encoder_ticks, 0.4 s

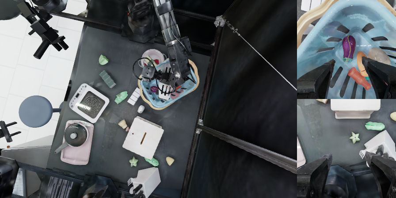R joints -45 -47 39 14 76 -34, 95 -295 234, 7 41 -91, 99 -16 0, 57. L joints 37 8 17 -19 69 135, 174 143 101, -28 -15 -95, -2 99 -15, 48. Camera 145 48 758, -1 4 -100, 97 23 0
1540,1515,2494,2212,2918,1657,57,2472,2138,2244,1832,2831,3581,48

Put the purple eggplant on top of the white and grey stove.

1540,1515,2494,2212,2918,1657,57,2458,2199,2301,1818,2729,3596,49
